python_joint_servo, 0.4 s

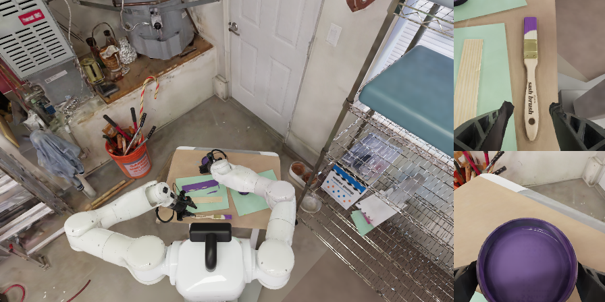R joints -15 -74 -9 -72 101 23 -29, 595 74 73, 61 35 -71, 50 -87 0, 73. L joints 18 -18 9 -116 -36 23 -42, 307 126 76, 1 -56 -83, -100 -2 0, 40. Camera -190 -49 1349, 56 1 -83, 4 -100 1
right.servo_j([-0.260, -1.289, -0.162, -1.251, 1.762, 0.401, -0.513])
right.gripper.move(0.073)
left.servo_j([0.310, -0.307, 0.152, -2.033, -0.634, 0.395, -0.740])
left.gripper.move(0.040)

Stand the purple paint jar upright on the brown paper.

right.servo_j([-0.279, -1.380, -0.143, -1.150, 1.747, 0.412, -0.493])
right.gripper.move(0.031)
left.gripper.move(0.041)
